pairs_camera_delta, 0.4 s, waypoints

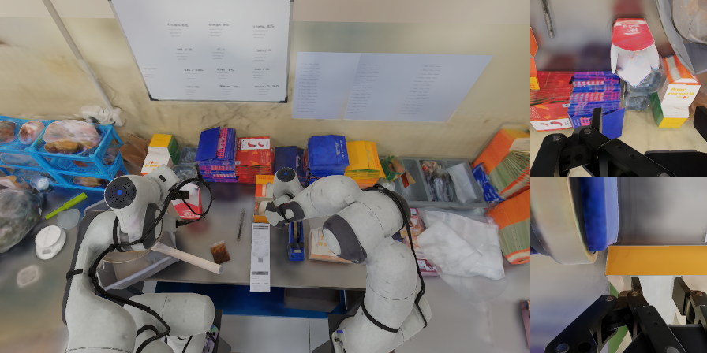R 75 172 1341, 1 53 85, -100 -5 4, 34. L -316 60 974, 0 7 100, -100 -4 0, 88. Camera 1230, -1 -57 -82

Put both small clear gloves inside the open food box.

R: position x=+1 y=+1 z=-2 rotation rx=+0.0 ry=-0.1 rz=+0.0 grip=+14
